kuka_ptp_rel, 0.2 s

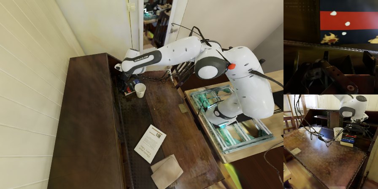R joints -38 52 5 -74 38 135 -78, 704 -387 43, 47 26 -84, -32 94 11, 67. Camera 637 126 746, -13 -51 -85, -97 23 1

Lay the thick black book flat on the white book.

PTP_REL {A1 -0.01, A2 0.45, A3 0.01, A4 0.10, A5 0.15, A6 0.29, A7 -0.25}
